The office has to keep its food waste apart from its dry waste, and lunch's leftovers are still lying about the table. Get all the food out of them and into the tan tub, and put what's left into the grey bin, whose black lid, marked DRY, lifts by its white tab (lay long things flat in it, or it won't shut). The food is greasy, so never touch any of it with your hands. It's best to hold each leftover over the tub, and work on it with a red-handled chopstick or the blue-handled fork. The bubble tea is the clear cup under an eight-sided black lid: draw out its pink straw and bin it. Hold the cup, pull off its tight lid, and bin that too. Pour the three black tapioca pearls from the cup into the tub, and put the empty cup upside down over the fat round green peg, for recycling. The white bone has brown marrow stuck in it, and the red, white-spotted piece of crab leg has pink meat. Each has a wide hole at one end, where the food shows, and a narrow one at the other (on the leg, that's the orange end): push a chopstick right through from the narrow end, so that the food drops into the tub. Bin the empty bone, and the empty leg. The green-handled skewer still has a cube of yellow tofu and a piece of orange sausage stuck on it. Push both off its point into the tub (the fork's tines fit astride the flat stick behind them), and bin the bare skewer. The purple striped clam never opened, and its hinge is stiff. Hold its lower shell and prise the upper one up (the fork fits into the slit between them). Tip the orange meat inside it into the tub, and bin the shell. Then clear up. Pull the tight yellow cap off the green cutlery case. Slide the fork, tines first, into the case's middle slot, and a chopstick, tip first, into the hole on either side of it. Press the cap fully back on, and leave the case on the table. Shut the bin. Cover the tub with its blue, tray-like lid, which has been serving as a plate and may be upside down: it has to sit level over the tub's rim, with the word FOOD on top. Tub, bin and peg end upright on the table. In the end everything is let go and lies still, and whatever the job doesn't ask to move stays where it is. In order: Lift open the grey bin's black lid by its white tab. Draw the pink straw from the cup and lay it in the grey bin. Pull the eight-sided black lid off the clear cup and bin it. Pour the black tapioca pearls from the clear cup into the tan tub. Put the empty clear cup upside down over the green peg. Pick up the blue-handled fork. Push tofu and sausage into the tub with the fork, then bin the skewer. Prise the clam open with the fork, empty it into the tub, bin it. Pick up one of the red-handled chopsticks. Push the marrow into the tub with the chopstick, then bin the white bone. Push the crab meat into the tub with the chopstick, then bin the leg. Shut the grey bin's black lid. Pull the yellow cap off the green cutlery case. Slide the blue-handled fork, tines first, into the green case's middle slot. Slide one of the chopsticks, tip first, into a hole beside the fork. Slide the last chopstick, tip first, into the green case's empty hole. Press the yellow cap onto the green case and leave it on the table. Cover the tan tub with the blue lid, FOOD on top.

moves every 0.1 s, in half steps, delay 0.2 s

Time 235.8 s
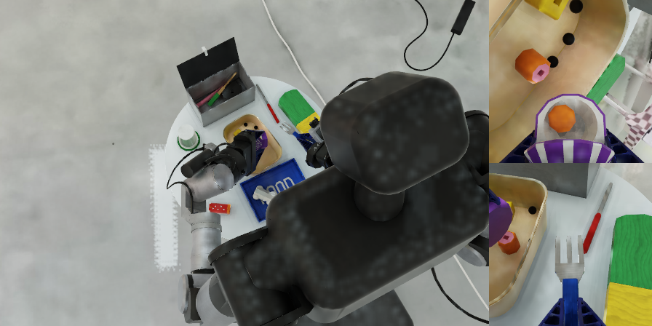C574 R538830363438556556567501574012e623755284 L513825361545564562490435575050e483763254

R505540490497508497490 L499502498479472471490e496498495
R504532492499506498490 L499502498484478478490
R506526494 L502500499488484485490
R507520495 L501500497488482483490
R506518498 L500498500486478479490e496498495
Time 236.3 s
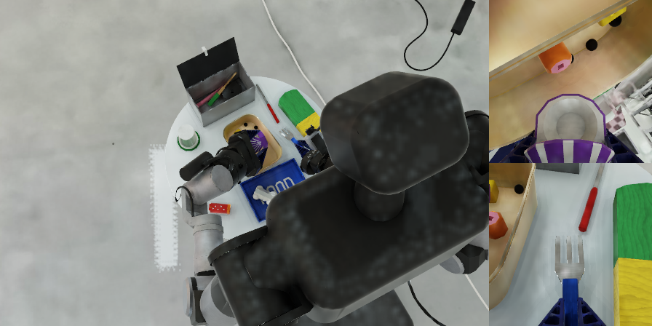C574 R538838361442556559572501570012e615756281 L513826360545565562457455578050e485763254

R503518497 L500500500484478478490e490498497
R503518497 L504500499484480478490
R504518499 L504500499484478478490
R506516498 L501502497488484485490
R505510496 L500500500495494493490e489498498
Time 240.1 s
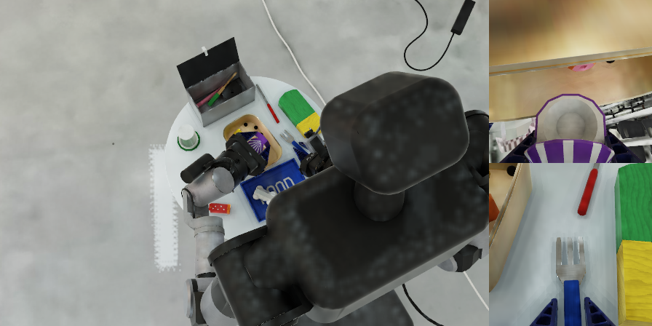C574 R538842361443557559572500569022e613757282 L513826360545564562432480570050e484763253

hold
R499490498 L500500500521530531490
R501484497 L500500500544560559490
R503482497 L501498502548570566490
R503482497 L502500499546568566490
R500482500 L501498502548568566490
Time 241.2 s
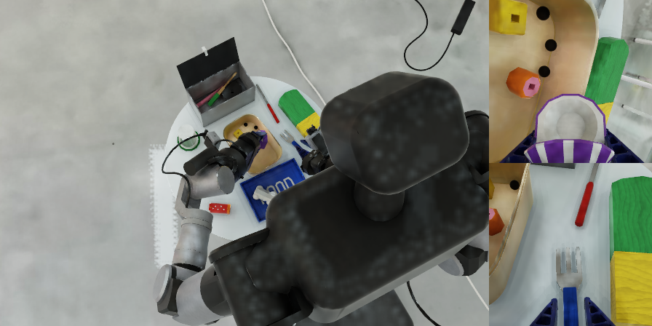C574 R539837361445559559573501568022e615756280 L513826360545564562542424549050e470758257

R496494508e503502508 L503498501523530530490e483490506
R488488515499504498500 L502498499528540539490
R491492511e497506510 L504498499521532529490e486492507
R486486520498504501500e497508516 L501496502528540539490
R491494511e501506515 L503496503522530528490e487492506
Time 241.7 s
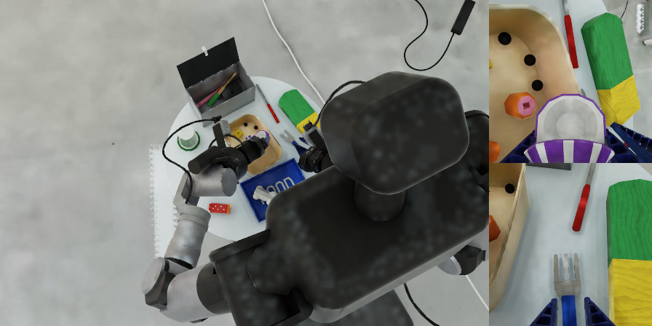C574 R537835364447561560575501566022e613757281 L513826360545565562577437510050e465755259

R484490522497506499500 L503496501528540537490
R482492527496508495500 L501498502543560557490
R481488524499506498500e492512526 L503498501528540537490e481486511
R486492522497506499500e500512532 L489482518498504513490
R483494523497506497500 L470466540487486511490
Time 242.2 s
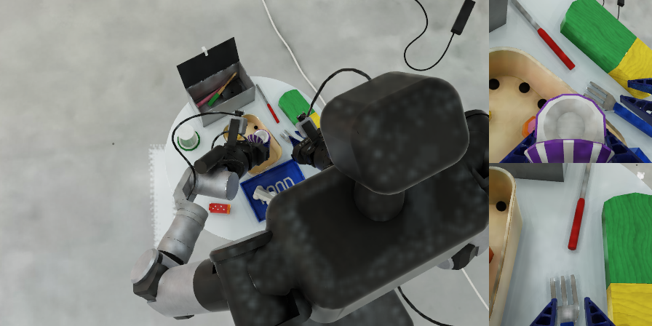C574 R534834368452563561579501562022e610759285 L513826360545564562589467469050e461752262

R479490524497506499500 L471454550491484510490
R481492526495508498500e488514538 L469460545489482510490
R481494532494510496500e487516549 L463462547487480511490
R479490526 L474464541493486509490
R479492524497506497500 L471468538493482511490
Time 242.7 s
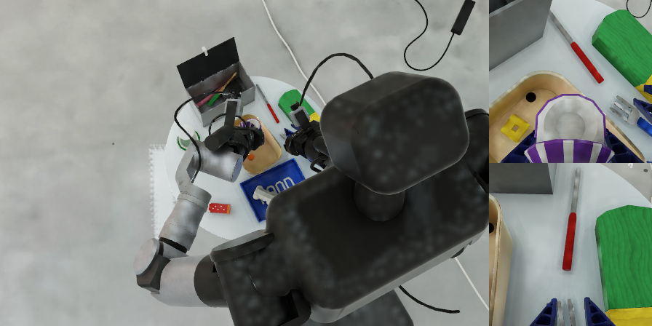C574 R531833374458567561583501556022e607762292 L504819369529577557596474487050e463752269

R478492529494510494500 L461468541489476512490
R479488526497506499500e491508548 L475470536494484508490
R483492523497504499500e496506548 L469478534495482510490
R484496527494506496500 L459482535492474513490
R474490530497506497500 L457478547492470513490
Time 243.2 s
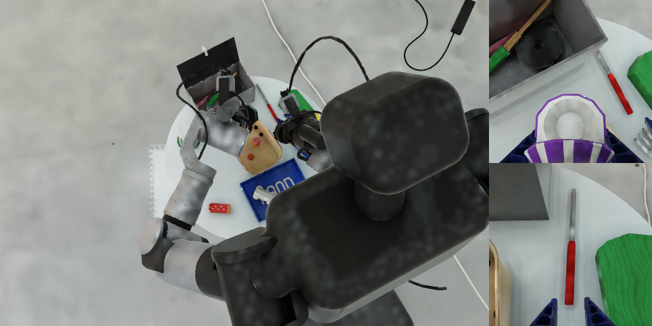C574 R527832380464571560586501551022e602764302 L495813377511583554598483505050e466751281

R479494526497508497500 L456488545492468513490
R486500522497506497500e491500554 L455500541494468515490
R488498521497504499500e499500558 L456508538494468515490
R493502515 L459522535496470514490
R491504510499502498500 L463528534498470513490
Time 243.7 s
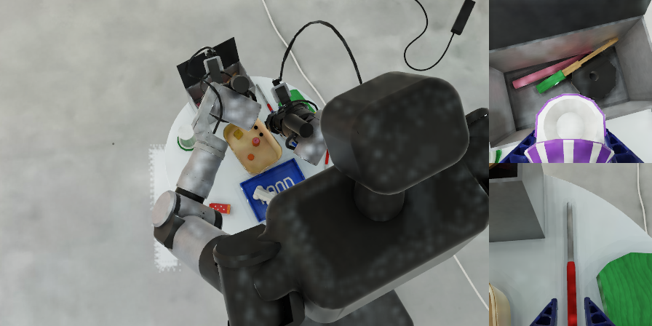C574 R523831386469574559589501546022e598764312 L483811388485586549594497534050e473748294

R495508504e504496535 L471542521497478510490
R495504504e513496542 L484542514498486507490e519484529
R498504505 L487538506499490504490e508484523
R494502502 L494528506
L498526501
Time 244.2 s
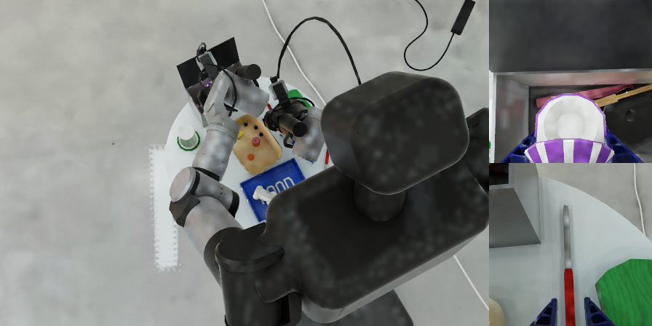C574 R522832387470575559589500545022e599764320 L477820394470585544586504550050e480745303

R496500501e514494535 L502522499
R496500501e518492545 L502518499
R497500503 L502516499
R496500499 L500514500e497490510
L502514499e495488510
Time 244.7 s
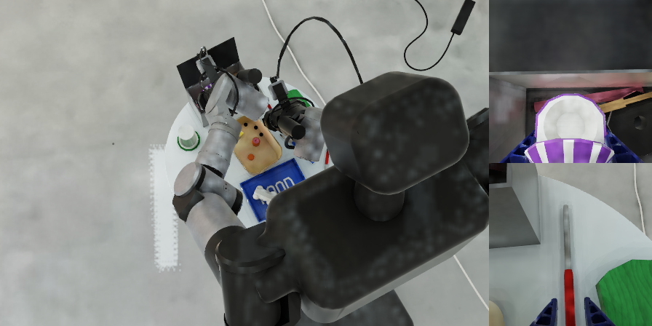C574 R522833387470575559589500545022e601763325 L477825394470585544586505551050e482745304

R498500501e507492527 L497510503
Re509492533 L501510502
R498498505 L503506501
hold
hold
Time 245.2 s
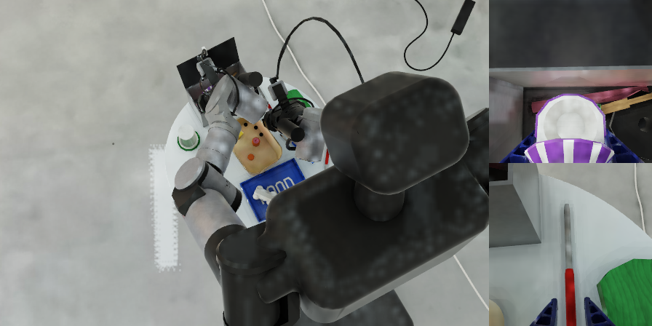C574 R522833387470575559589500545022e602762329 L477828394470585544586505551050e482743306

hold
hold
hold
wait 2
L500500500500500500514
L500500500500500500512
